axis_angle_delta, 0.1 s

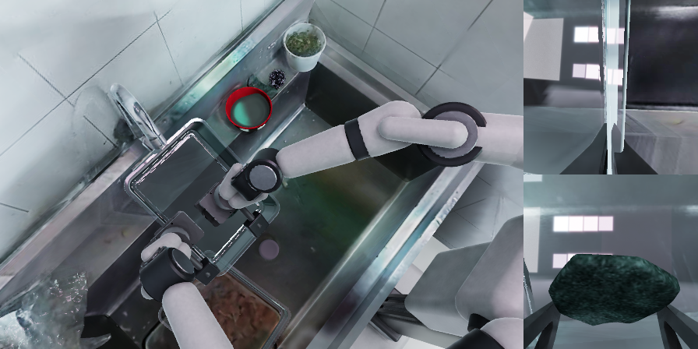R 501 183 270, 36 7 -93, -1 100 8, 72. L 515 303 302, 42 -11 -90, 8 99 -8, 2. Camera 291 272 1086, 20 -23 -95, -75 -66 0

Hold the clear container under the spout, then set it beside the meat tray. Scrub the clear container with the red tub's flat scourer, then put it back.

right position: 0.3 -0.5 3.6; rotation: 0.06 0.99 -0.16 3.5; gripper: 6.0
left position: 0.0 0.6 -0.3; rotation: 0.84 0.05 0.53 1.2; gripper: 0.0
